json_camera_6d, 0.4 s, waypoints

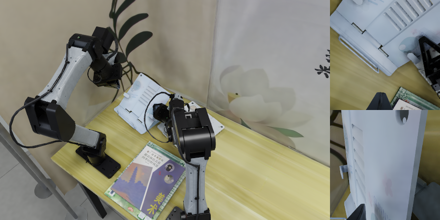R -32 -11 1092, -47 -41 78, 69 37 62, 28. L -181 -93 946, 27 42 87, 96 -15 -23, 0. Camera 896, 0 -65 -76
{"right": {"position": [-0.032, -0.011, 1.092], "rotation": [0.544, -0.831, -0.112, 0.694, 0.371, 0.617], "gripper": 0.028}, "left": {"position": [-0.181, -0.093, 0.946], "rotation": [-0.034, -0.897, 0.441, 0.963, -0.148, -0.227], "gripper": 0.000}}

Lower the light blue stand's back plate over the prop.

{"right": {"position": [-0.018, -0.011, 1.114], "rotation": [0.670, -0.740, 0.051, 0.655, 0.622, 0.429], "gripper": 0.036}, "left": {"position": [-0.181, -0.093, 0.946], "rotation": [-0.033, -0.897, 0.442, 0.963, -0.148, -0.227], "gripper": 0.000}}
